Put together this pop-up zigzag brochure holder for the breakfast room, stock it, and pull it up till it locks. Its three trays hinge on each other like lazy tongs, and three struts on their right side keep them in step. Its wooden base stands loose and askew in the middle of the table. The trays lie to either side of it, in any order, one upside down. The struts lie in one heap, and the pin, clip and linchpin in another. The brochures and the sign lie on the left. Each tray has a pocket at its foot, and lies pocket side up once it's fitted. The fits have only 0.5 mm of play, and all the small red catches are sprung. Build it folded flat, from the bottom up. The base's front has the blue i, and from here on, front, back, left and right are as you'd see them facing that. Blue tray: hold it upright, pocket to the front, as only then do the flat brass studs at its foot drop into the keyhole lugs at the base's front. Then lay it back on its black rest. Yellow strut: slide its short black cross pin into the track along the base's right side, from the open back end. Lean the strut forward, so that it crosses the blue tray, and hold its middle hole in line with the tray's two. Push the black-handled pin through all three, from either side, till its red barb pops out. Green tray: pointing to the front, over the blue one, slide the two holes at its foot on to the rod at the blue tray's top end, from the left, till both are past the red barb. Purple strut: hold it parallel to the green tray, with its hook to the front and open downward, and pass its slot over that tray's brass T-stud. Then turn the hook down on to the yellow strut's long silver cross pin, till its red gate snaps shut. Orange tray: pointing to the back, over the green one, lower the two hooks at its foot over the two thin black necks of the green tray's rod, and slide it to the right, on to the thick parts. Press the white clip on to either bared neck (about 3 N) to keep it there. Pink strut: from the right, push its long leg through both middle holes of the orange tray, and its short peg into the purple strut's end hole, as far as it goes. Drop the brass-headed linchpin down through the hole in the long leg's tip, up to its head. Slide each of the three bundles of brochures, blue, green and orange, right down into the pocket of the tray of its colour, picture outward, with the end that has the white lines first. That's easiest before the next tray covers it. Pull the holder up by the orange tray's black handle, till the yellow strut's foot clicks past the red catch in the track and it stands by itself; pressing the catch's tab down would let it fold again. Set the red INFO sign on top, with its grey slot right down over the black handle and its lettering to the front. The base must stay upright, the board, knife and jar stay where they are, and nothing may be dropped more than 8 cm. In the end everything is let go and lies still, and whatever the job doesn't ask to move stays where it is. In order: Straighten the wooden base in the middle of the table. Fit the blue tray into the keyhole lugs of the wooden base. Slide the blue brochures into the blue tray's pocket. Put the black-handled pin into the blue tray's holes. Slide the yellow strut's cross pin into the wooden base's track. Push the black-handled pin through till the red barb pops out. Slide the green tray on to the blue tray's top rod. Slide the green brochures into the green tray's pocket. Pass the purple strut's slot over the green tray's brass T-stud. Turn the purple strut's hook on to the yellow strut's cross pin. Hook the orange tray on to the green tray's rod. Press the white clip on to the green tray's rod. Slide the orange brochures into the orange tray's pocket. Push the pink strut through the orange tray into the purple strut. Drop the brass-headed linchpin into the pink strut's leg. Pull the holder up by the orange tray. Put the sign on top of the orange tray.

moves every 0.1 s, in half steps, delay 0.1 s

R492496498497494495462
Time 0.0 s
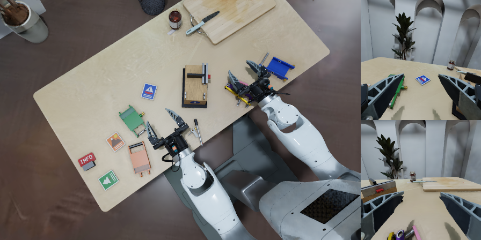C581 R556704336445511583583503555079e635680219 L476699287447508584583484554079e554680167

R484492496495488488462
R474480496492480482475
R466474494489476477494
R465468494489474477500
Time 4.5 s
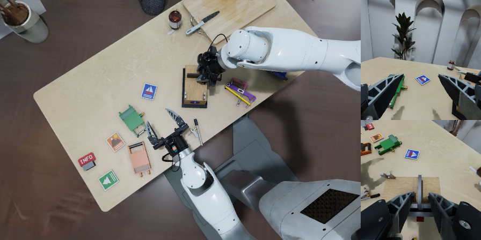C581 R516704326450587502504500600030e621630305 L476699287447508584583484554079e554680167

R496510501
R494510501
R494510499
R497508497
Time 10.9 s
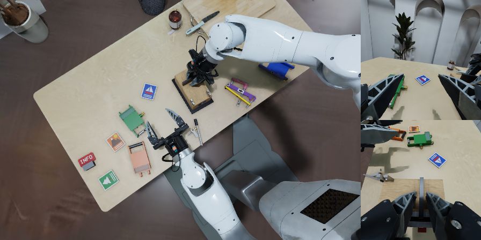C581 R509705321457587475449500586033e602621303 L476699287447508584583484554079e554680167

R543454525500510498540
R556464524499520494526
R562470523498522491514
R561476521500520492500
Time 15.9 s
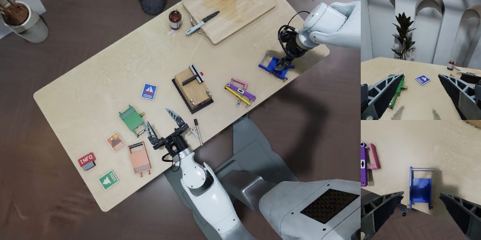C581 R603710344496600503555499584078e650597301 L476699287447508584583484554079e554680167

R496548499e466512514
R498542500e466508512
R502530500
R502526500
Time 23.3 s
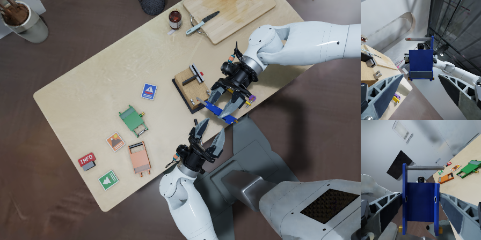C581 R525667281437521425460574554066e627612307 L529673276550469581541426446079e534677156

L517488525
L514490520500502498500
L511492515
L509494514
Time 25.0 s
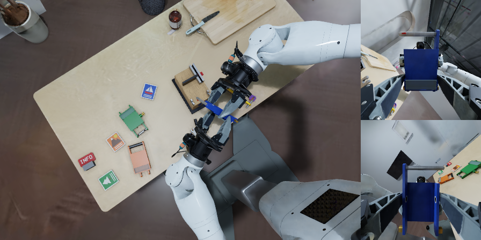C581 R525667281437521425460574554066e628612307 L534670283550469580540426446066e535679161

L500500500500500500460
hold
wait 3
R500500500498500500514
R500500500498500500514
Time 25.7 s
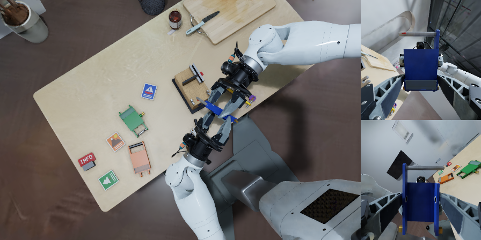C581 R525667281437521425460574554066e628612307 L534670283550469580540426446066e535679161

R500500500500500500512
hold
hold
hold
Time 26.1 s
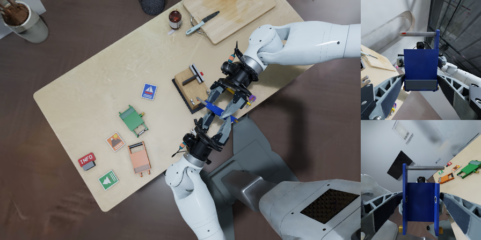C581 R525667281437521425460574554078e628612307 L534670283550469580540426446066e535679161

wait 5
R514494518
R530490538
R544502556499508494500
R548514557500514490500
R552518556501516488500
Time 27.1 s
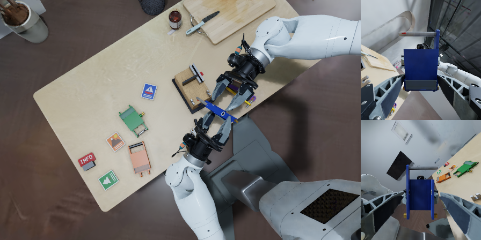C581 R532667290435523427464575556078e633611307 L534670283550469580540426446066e535679161

R551522551499516487500
R550530549499516485500e547510491
R550536547499516485500e546514490
R530518530499510494500
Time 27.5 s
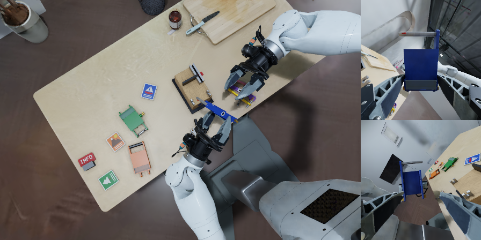C581 R542672300430529435478578559078e641611305 L534670283550469580540426446066e535679161

R530520530500510492500
R540530538501514488500
R548536547501518486500
R532524530500510492500
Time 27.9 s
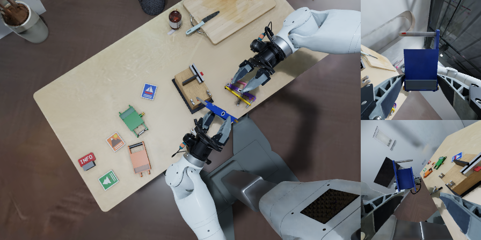C581 R549677307427535441488578561078e646612304 L534670283550469580540426446066e535679161

R525518525499508494500
R527520525500508492500
R529522524498510491500
R524518520499508494500e516510494
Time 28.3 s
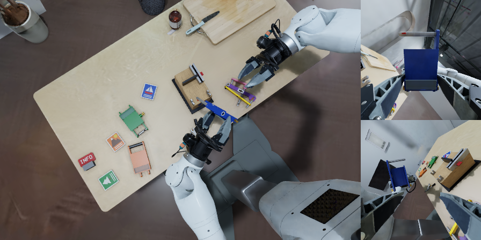C581 R554680311426538445495579562078e649612303 L534670283550469580540426446066e535679161

R517512514499506496500
R511508513
R510508511499504498500
R512510511499504496500
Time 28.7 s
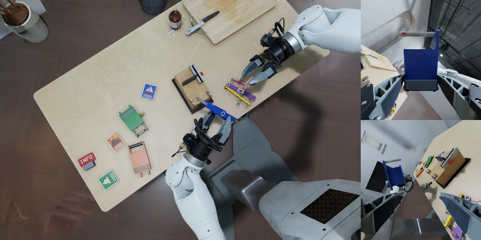C581 R556682314425540447498579562078e650613302 L534670283550469580540426446066e535679161

R512510509499504496500
R514510512501504496500
R514510510501504496500
R509506506
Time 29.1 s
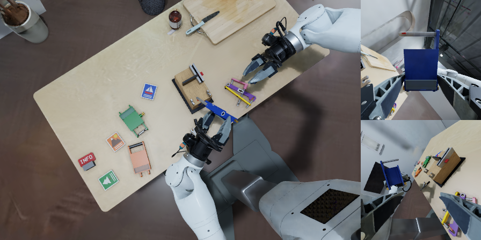C581 R558684316425542449502579562078e651613302 L534670283550469580540426446066e535679161

R503502503
hold
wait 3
Le474494488
Le445486479
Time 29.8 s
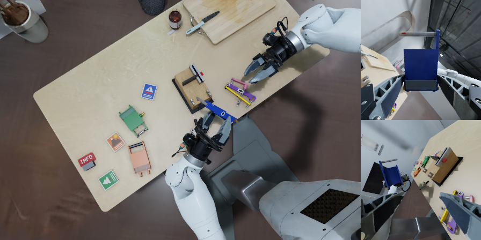C581 R559684316425542449502579562078e651613302 L533670284550468581540426446066e533678160

L504504499e432480475
Le429476479
Le422472481
L498504500e415466484
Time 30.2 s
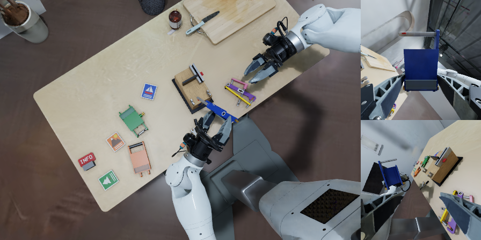C581 R559684316425542449502579562078e651613302 L534670284551468580540427445066e524676158

L496504499e411460487
L496506499e410456491
L496506499e410452497
L494506499e411450501
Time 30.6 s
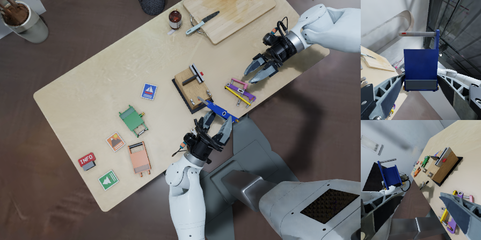C581 R559684316425542449502579562078e651613302 L535669284551468579540427445066e510669156

L492506500e412446508
L492508500e414444514
L492508498e417440519
L490510498e420438524
